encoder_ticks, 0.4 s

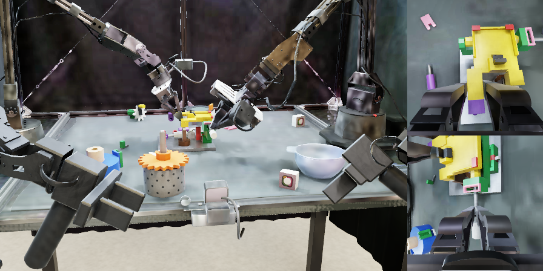R joints 20 7 33 -59 36 -17, -38 -47 89, 34 57 -75, -1 -79 -61, 0. L joints 16 5 30 -23 26 36, 90 41 80, -2 -54 -84, -100 4 0, 16. Camera -1022 106 369, 95 -11 -30, -12 -99 0
2275,2126,2424,1371,2462,1857,0,2230,2102,2390,1791,2345,2452,16

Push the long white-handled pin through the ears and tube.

2347,2124,2401,1400,2519,1877,0,2230,2102,2390,1791,2345,2452,0
